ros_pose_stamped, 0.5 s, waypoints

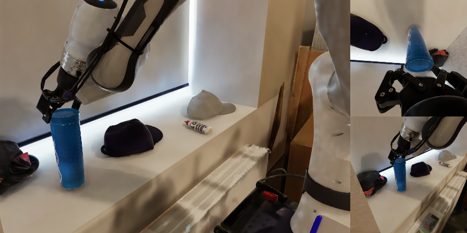R 649 206 208, 53 5 -85, -9 100 0, 88. Camera -60 630 497, 57 -74 -35, -80 -60 0
pose: {position: {x: 0.6491, y: 0.2061, z: 0.2076}, orientation: {x: -0.045, y: 0.960, z: 0.014, w: 0.276}}
gripper: {position: 0.0880}

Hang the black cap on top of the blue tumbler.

pose: {position: {x: 0.5983, y: 0.1534, z: 0.2471}, orientation: {x: -0.040, y: 0.976, z: 0.011, w: 0.216}}
gripper: {position: 0.0580}
